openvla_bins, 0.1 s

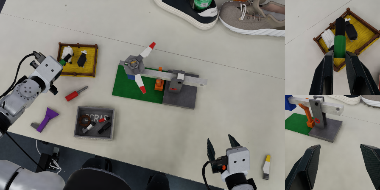R 206 121 796, -19 -77 61, 98 -18 7, 54. L -256 -85 908, 31 -52 79, 72 67 16, 15. Camera 947, 0 -29 -96

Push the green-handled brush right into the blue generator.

128 128 128 128 128 128 169 135 127 127 133 128 141 0
